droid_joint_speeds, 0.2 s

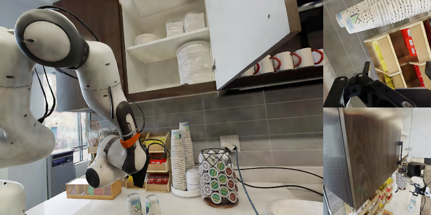R joints -87 34 74 -157 146 120 89, 538 66 288, 94 34 -3, -15 32 -94, 87. Camera 7 -603 471, 71 69 8, 70 -71 -9

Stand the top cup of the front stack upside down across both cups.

[0.63, -0.48, -0.37, 0.37, 0.25, -0.03, -1.49, 0.00]
